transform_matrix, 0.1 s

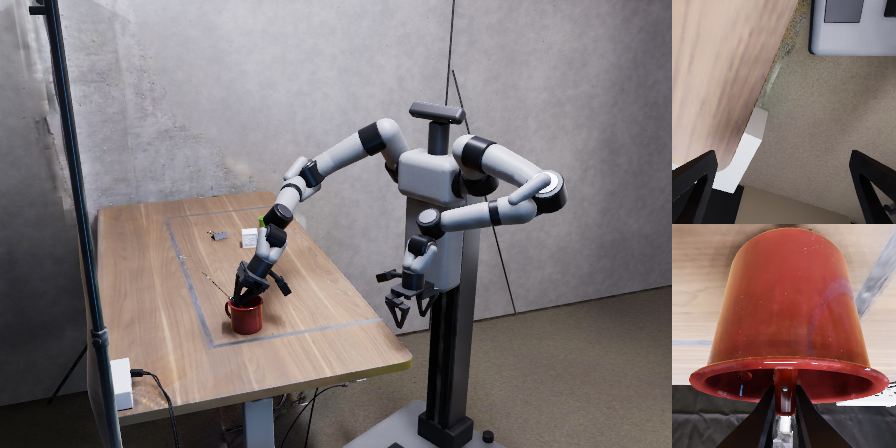R 647 -153 85, 52 -25 -82, 42 91 -1, 14. L 352 187 57, 2 1 -100, -100 -1 -2, 89. Base. Camera 1490 1099 841, -65 -68 -34, -72 69 0
right matrix: -0.745 0.421 0.517 0.647 0.339 0.907 -0.250 -0.153 -0.574 -0.011 -0.819 0.085; gripper: 0.014
left matrix: 0.007 -1.000 0.023 0.352 -1.000 -0.007 0.010 0.187 -0.010 -0.023 -1.000 0.057; gripper: 0.089
base: 0.000 0.000 0.000

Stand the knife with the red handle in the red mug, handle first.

right matrix: -0.745 0.421 0.517 0.646 0.339 0.907 -0.250 -0.153 -0.574 -0.011 -0.819 0.082; gripper: 0.000
